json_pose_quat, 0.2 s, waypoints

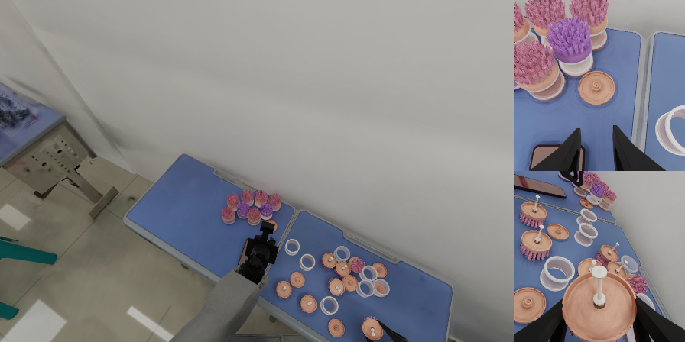R 183 -269 137, 83 46 -30, 55 -67 49, 50. L 468 21 77, 72 -23 -66, -30 -95 0, 26. Base. Camera 161 61 972, 56 -1 -83, -1 -100 0
{"right": {"position": [0.183, -0.269, 0.137], "rotation": [0.010, 0.698, 0.405, 0.591], "gripper": 0.050}, "left": {"position": [0.468, 0.021, 0.077], "rotation": [0.062, 0.899, -0.141, 0.410], "gripper": 0.026}, "base": [0.000, 0.000, 0.000]}

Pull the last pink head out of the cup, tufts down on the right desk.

{"right": {"position": [0.169, -0.271, 0.120], "rotation": [-0.031, 0.737, 0.352, 0.576], "gripper": 0.044}, "left": {"position": [0.474, 0.019, 0.063], "rotation": [0.052, 0.907, -0.118, 0.400]}, "base": [0.000, 0.000, -0.001]}
